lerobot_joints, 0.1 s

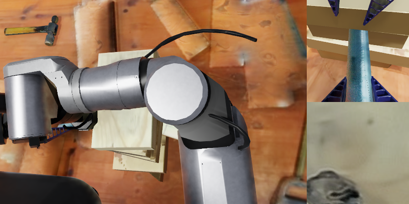R joints -111 -19 76 -90 -85 88 95, 338 95 193, 26 -10 -96, -97 -4 -25, 49. L joints 3 87 -17 -112 -31 -43 8, 302 192 156, 23 -86 -46, -97 -26 0, 34. Camera 145 -209 891, 27 23 -94, 7 -97 -22
{"right_j1.pos": -111.3, "right_j2.pos": -18.8, "right_j3.pos": 75.5, "right_j4.pos": -89.6, "right_j5.pos": -84.6, "right_j6.pos": 88.4, "right_j7.pos": 95.1, "right_grip.pos": 47, "left_j1.pos": 2.7, "left_j2.pos": 86.9, "left_j3.pos": -17.4, "left_j4.pos": -112.4, "left_j5.pos": -31.3, "left_j6.pos": -43.0, "left_j7.pos": 8.4, "left_grip.pos": 33}

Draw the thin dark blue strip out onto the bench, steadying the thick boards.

{"right_j1.pos": -111.4, "right_j2.pos": -18.9, "right_j3.pos": 75.7, "right_j4.pos": -89.5, "right_j5.pos": -84.7, "right_j6.pos": 88.7, "right_j7.pos": 95.1, "right_grip.pos": 47, "left_j1.pos": 4.2, "left_j2.pos": 87.5, "left_j3.pos": -16.0, "left_j4.pos": -110.0, "left_j5.pos": -30.0, "left_j6.pos": -44.9, "left_j7.pos": 10.1, "left_grip.pos": 0}
